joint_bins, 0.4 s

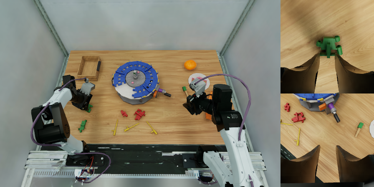R joints 2 45 50 -43 -32 -22, 228 -211 215, 63 56 -54, 66 -75 0, 36. L joints 13 91 54 -37 14 41, 292 358 33, 30 -17 -94, -49 -87 0, 33. Camera -142 -3 941, 50 2 -86, 2 -100 -2

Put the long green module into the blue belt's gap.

128 128 128 128 128 128 105 128 128 128 128 128 128 96
